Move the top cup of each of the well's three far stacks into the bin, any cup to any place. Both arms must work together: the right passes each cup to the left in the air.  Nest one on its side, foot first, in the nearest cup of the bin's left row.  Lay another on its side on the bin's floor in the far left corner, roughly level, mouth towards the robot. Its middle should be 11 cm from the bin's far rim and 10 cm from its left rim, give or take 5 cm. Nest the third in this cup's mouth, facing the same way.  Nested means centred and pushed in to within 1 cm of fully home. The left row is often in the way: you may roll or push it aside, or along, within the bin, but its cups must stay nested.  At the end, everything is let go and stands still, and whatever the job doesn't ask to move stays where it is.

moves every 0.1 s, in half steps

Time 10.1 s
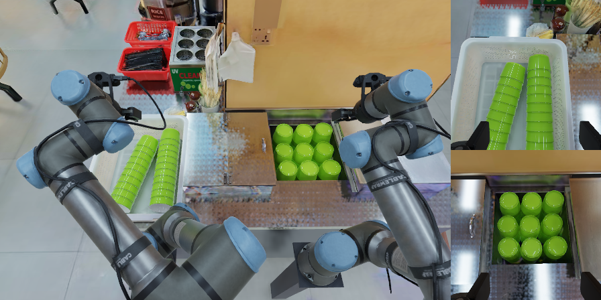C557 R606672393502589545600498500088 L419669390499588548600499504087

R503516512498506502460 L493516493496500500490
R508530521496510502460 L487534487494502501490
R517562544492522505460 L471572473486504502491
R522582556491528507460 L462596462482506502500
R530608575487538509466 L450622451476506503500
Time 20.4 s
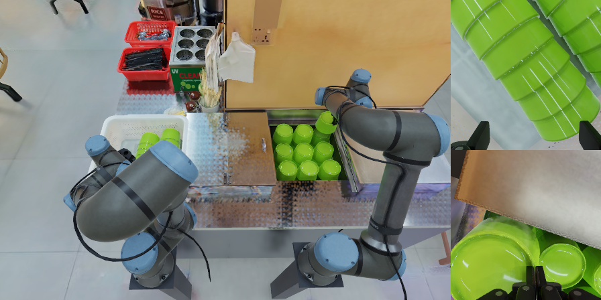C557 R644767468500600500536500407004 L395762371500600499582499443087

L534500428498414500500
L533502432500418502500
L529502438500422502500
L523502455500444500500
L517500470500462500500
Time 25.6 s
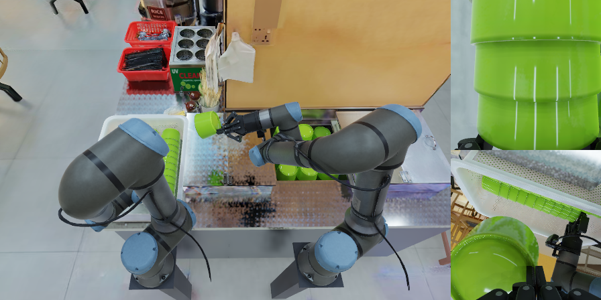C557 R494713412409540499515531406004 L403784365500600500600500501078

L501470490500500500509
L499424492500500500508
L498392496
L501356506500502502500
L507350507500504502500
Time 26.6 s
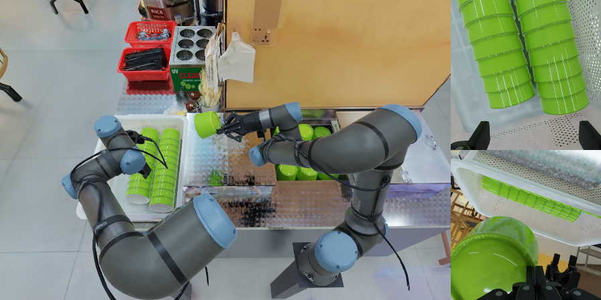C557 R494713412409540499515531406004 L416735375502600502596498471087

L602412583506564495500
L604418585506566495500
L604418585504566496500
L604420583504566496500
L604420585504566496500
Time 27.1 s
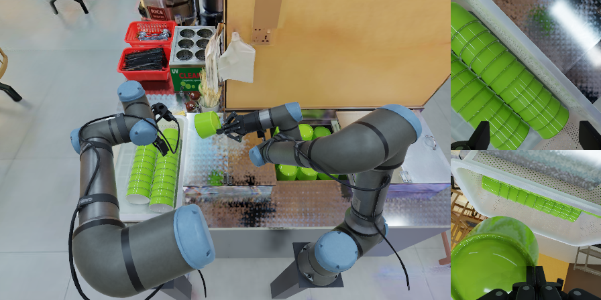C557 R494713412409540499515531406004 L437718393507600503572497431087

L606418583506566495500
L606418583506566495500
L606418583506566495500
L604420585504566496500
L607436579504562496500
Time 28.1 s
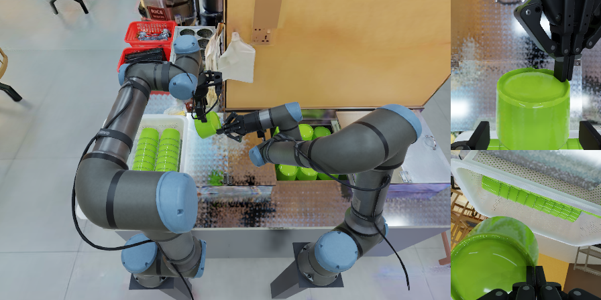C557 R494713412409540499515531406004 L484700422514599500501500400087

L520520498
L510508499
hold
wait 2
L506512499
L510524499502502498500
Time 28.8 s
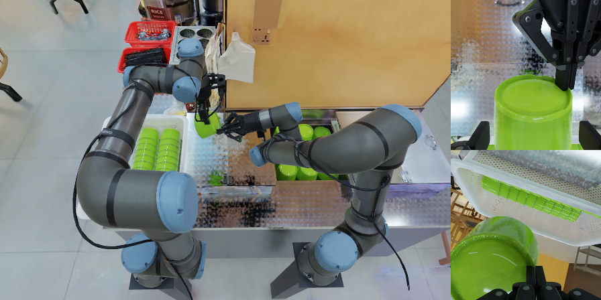C557 R494713412409540499515531406004 L486703422514599500501500400087

L510532499
L506532499
L504524500
L504522500
L502510500
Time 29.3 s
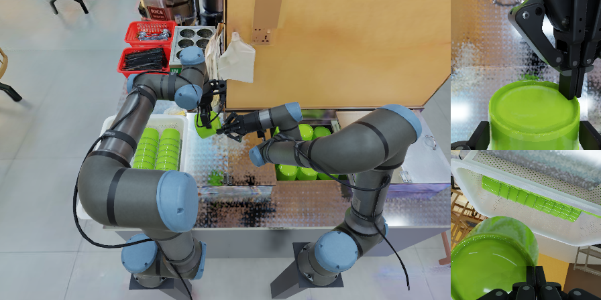C557 R494713412409540499515531406004 L487708422515599501500501400087

L500504500
hold
hold
L500500500498500500490
L500500500498500500490
L500500500500500500491
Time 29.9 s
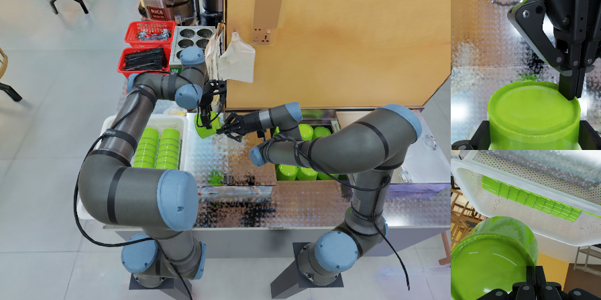C557 R494713412409540499515531406004 L488709422515599500500500400084

L500500500502500500492
L500500500502500500492
L500498500500500500492
hold
hold
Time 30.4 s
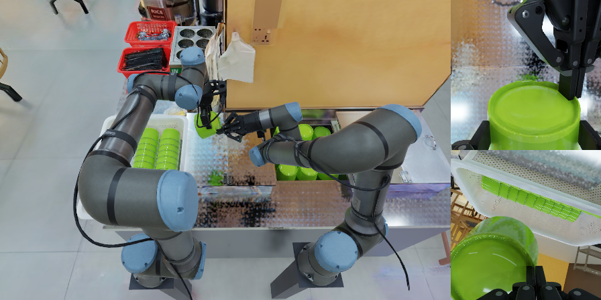C557 R494713412409540498515531406004 L488709422515599500500500400084

hold
hold
R500500500500500500519
R500500500500500500519
R516492500500500500519 L489504493500494500490
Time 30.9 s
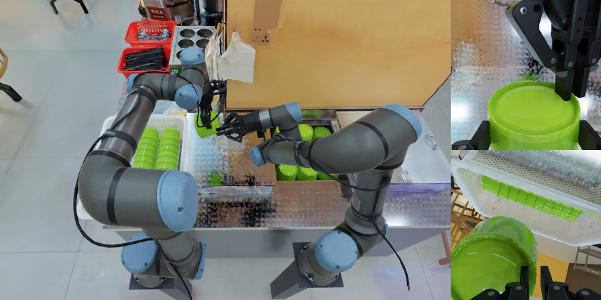C557 R494713412409540498515531406019 L487709422515599500501500400084

R534484500500500500507 L476508485498488502490
R579486509501500492500 L448516463494472505490
R613496520500500486500 L428520452493462507490
R635530539501500472500 L406528434493450507490
R632562552500500464500 L400530431493446509490
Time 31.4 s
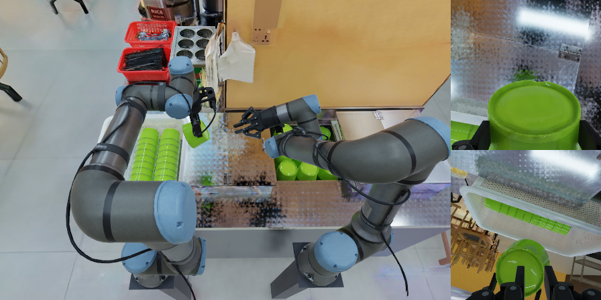C557 R515715417414551498519529406022 L473714412511599499527496404084

R632582562501500458500 L393532425491442509490
R632582564501500458500 L391532425489440509490
R632580564501498458500 L389534422489440509490
R632584562501498456500 L389534422491440509490
R632586562501500456500 L389534422491440511490
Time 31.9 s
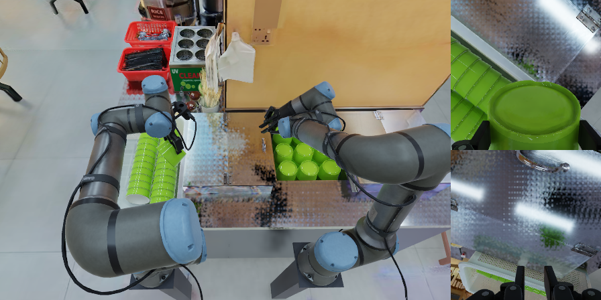C557 R545733431436577499528522406022 L448721395505600495568493427084

R632586562501500456500 L389532422491440509490
R634584564501500458500 L391532421489440509490
R634584562501500458500 L391534421489440509490
R634584562501500458500 L391536421489440511490
R632586562499500456500 L391536421491440511490
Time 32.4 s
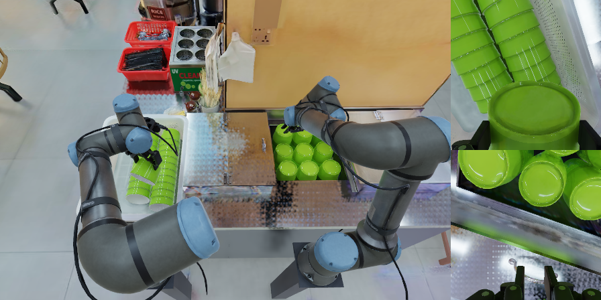C557 R575752445466594500534512407022 L423729378501599488594495467084

R634586564499500456500 L399542427493446509490
R634584562499500456500 L408548430493450507490
R623586559500500462500 L427558438492462505490
R613588554500500466500 L440564444494470505490
R581590545500500478500 L463570456496484504490
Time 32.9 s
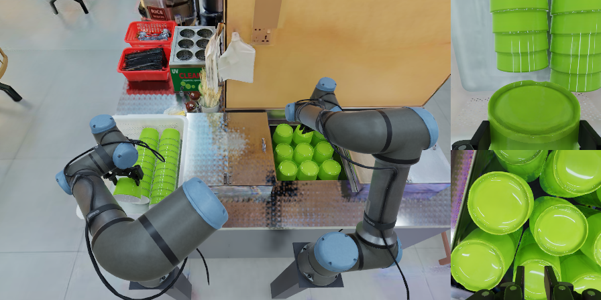C557 R603772459496600500536501407022 L405741363501599483600499499084

R558590536500500486500 L476572462498490502490
R529576525 L489560475
R520560516 L492548481
R509530509 L497526490
R504514504 L499512494
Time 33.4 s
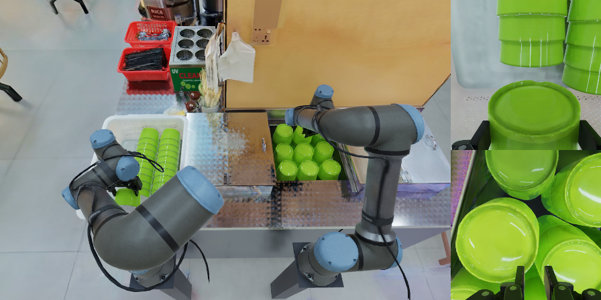C557 R609785463500600500536500407022 L403752359501598482600500502084

hold
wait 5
R508504501 L500516502
R519508504 L500530502500502500490
R527512505 L501550506
R529512507 L501558506
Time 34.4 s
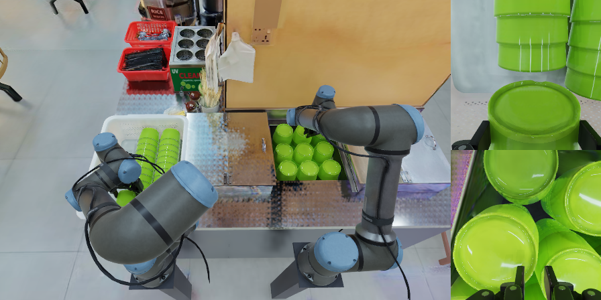C557 R613787464500600500536500407022 L403758359500598482600500501084

R525514505 L501564508
R521514506 L501562508498502500490
R512514503 L501562508
R506512501 L503562508
R502512500 L503554508494500499490
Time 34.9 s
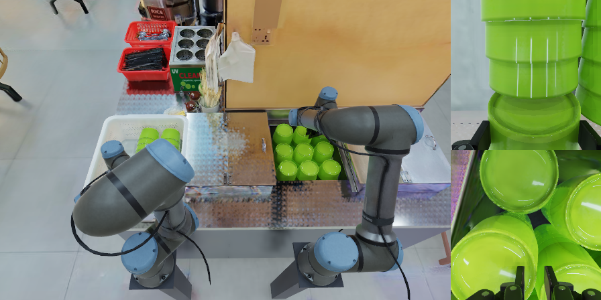C557 R616790465500600500536500407022 L403772361500598481600500500084

R502510500 L501546510490500499490
R502508500 L499536510484500500490
L499530512484500502490
L500518514490500501490
L500510516
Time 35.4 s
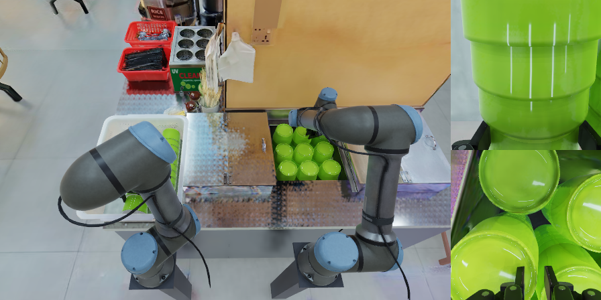C557 R616791465500600500536500407022 L403779363500596472600500500084

L499502512
L499500508
hold
hold
hold
R500500498500500500478 L500500500500500498514
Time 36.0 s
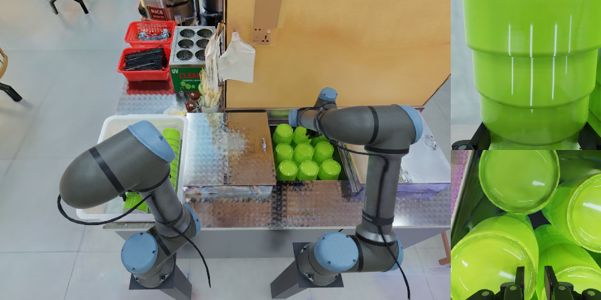C557 R616791465500600500536500407022 L403779364500596472600500500084

R500500498500500500478
R500500498500500500479 L500486500
R502496496500500500493 L500472500
R502480500 L499454490
R502464498 L500448478
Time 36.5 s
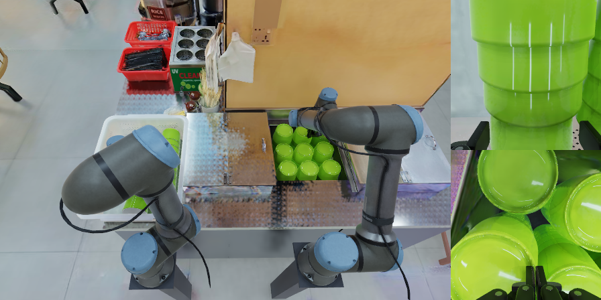C557 R616789464500600500536500407004 L403774363501596472600499500087

R500442500 L498462444502498502500
R500432502 L499482418
R500412504 L499496420504498502500
R500400502 L500496442
R500410502 L499498474
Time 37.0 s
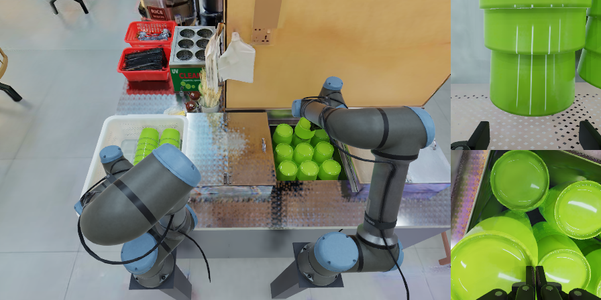C557 R616773464500600500536500407004 L403770349500597474600500501087

R500432502 L501500488
R500466502
R500482502
R500494500
R500494500
R500494500
R500496502
R500496502
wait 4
R500480498 L498514500500500500490
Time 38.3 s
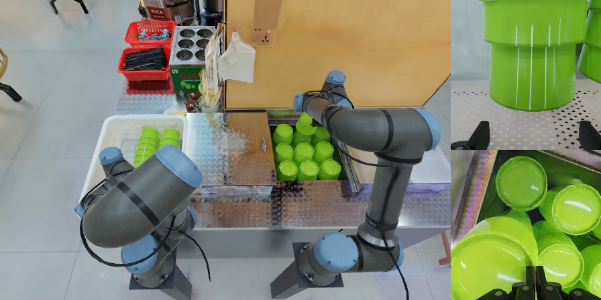C557 R616766465500600500536500407004 L403770348500597474600500501087

R499462494 L498530500500500500490
R494416487 L500542500500500500491
R490384481498500502496 L502542502
R456366467499500512496 L500534504504500500500
R425374456500500520496 L501528506508500499500
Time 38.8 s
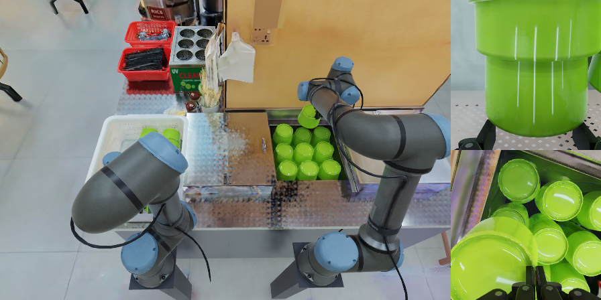C557 R614748461498600499536500407004 L403777349500597475600501501077

R383408444500500532496 L501524508512500499500
R365436440498500536496 L501524508510500499500
R350462438498500540496 L501522510510500499500
R346466438500500540496 L501522510512500499500
R346470436500500540496 L503518512514500498500
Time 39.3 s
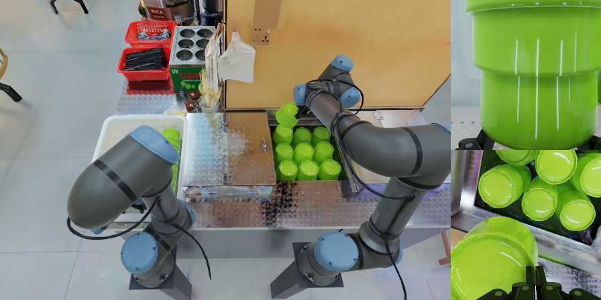C557 R581732447467594500534511406004 L403783351500599485600500501077

R346468436498498540496 L501514512512500501500
R348468436498498540496 L502508514512500501500
R346468438498500540496 L502504514512500501500
R346470436498500540496 L502502516514500498500
R346468436498500540496 L500500518512500499500
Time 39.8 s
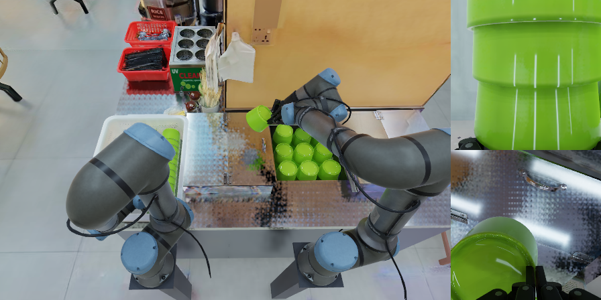C557 R546724433439579499529521406004 L403784354500600495600500501077

R348468436498500540496 L500502518510500499500
R348468436498500540496 L502502520508500501500
R348468436498500540496 L502502516
R348470436499498542496 L502500514
R359474439498500538496 L501500510
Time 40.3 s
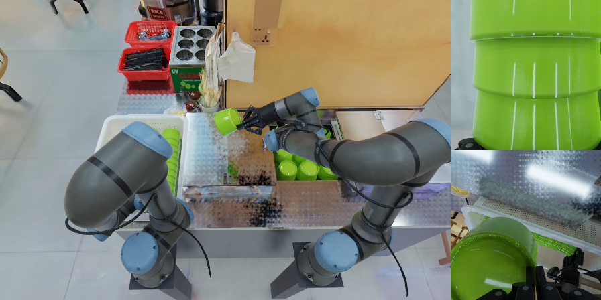C557 R512716419417555499520529407004 L403784357500600499600500501077

R369478444498500534496 L501500506
R403484456497500525496
R430490469498498518496
R468498485499500508496
R485502492
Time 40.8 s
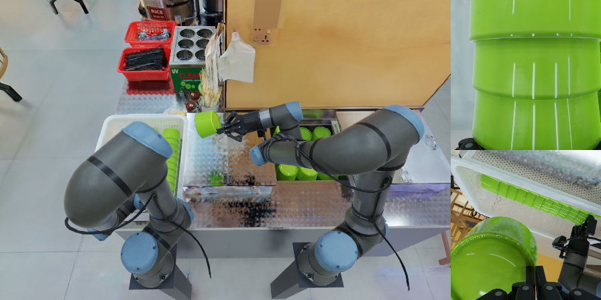C557 R494712412409541498516531406004 L403785357500600499600500501077

R498504498
hold
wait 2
L500482498
L499466492
L499418492
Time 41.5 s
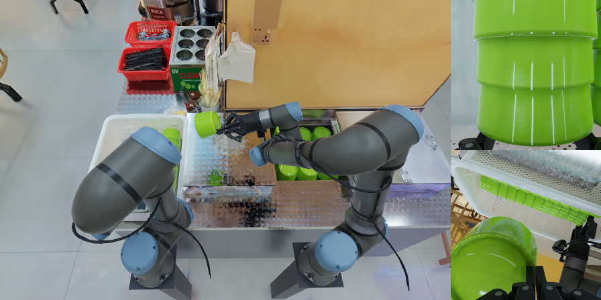C557 R494713411409541499515531406004 L403780357500600499600500501077

L500384496
L503348510504504500500
L510344515508508497500
L533352543517524492500
L553366565525536489500
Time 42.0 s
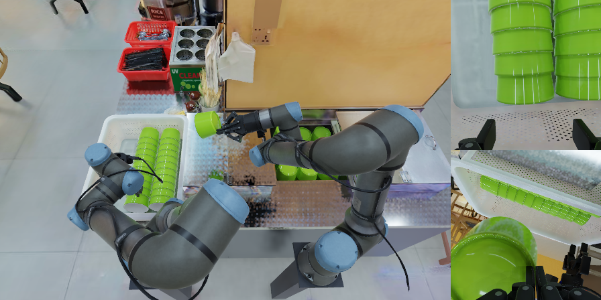C557 R494713411409541499515531406004 L407748361503600506600497492077

L579398594536554484500
L590420609542564481500
L601438618546570481500
L604440619546570481500
L604444619546570479500
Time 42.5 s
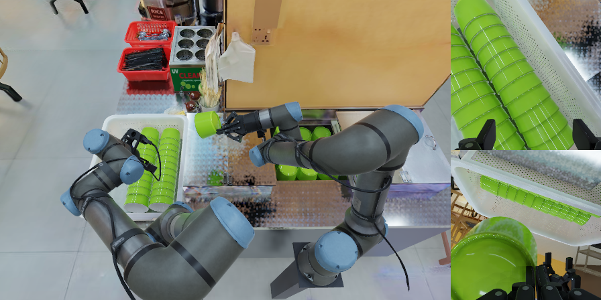C557 R494713411409541499515531406004 L426732383524593529585495448077

L602444620546572479500
L602444620546570479500
L603444617548570481500
L603444617546570479500
L603444617546570479500
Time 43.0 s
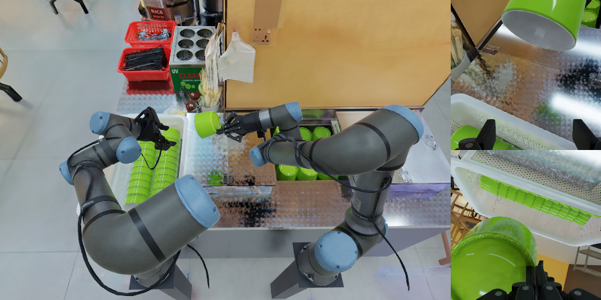C557 R494713411409541499515531406004 L451718413561570537539514409077

L597446610544568479500
L592450605542564481500
L567464575531546487500
L548476553519530492500
L520492520508514497500
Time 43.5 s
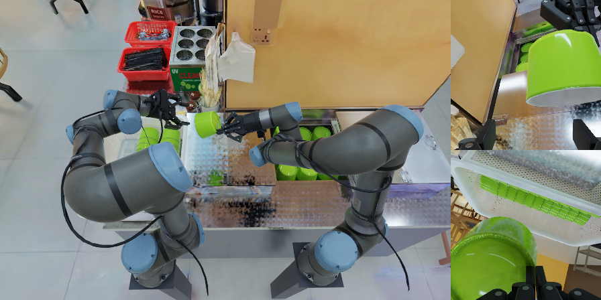C557 R494713411409541499515531406004 L467709432580554525506535407077

L509496509504506498500
hold
hold
hold
hold
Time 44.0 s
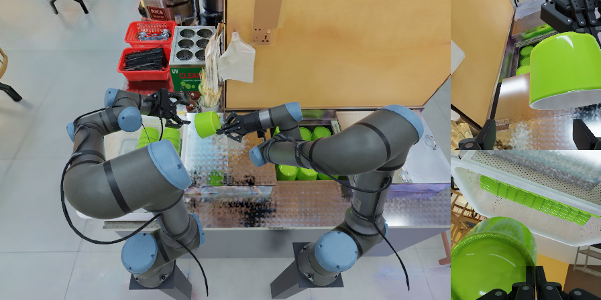C557 R494713411409541499515531406004 L468709432581553525505536407077

L512506503500502500460
L527512505502504500460
L539518510502506500460
L541520510502506500471
L537520510500504500486
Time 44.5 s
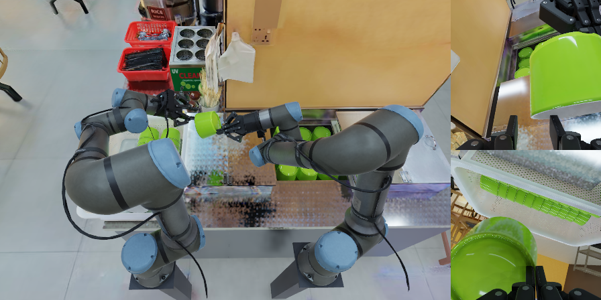C557 R494713411409541499515531406004 L474711434582553523502537407033

L531518507500502500494
L523516506
L517512504
L510506503
L504504500
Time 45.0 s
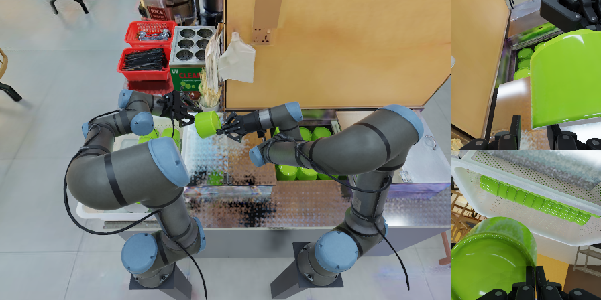C557 R494713411409541499515531406004 L478714435582553523502537407029

hold
hold
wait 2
L502500500500500500470
L502500500500500500470
L500500500500500500473
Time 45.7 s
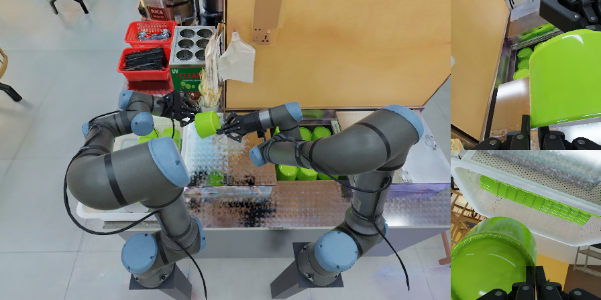C557 R494713411409541499515531406004 L478714435582553523502537407011

L500500500500500500489
L502500500500500500494
L502500500500500500494
R500500502500500500518 L502500500500500500494
R502500502500500500518
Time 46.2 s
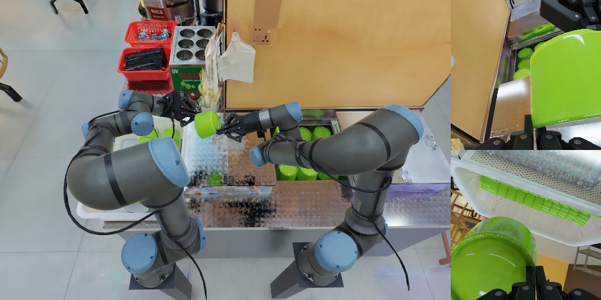C557 R494713411409541498515531406010 L478714435582553523502537407006

R516494500500500500518 L484504500498494502494
R532486500500500500507 L466506500499486506494
R574488512499500494500 L420514501498466514494
R605494523500500486500 L387518500496454521494
R622534545501500470500 L355526500495440527494
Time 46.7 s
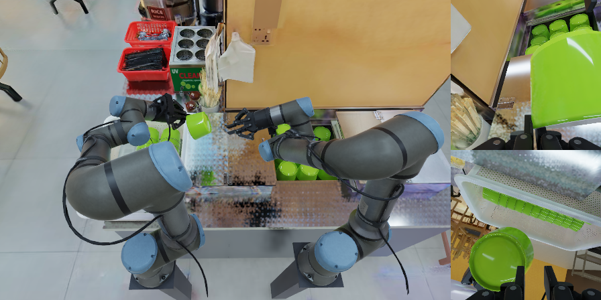C557 R508712414412547498517529406022 L463717435570561538518536409006

R615568560501498458500 L345526499495438529494
R613594574502498449500 L339528498495434531494
R613592574502500449500 L337528498495434531494
R611592574503500451500 L337528498495432531494
R611596572501500452500 L337528498495432531494
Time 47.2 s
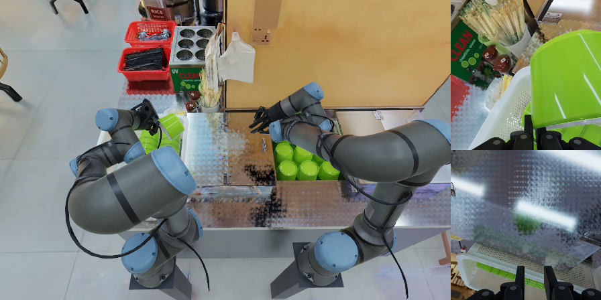C557 R533733430436576499528522406022 L426724434526575561553542426006

R611596572501500452500 L337526496495434529494
R613596572501500450500 L337528496493434529494
R613594574501500450500 L336528494493434529494
R613594574501500450500 L339528496493434531494
R613594572501500450500 L343532497495436529494
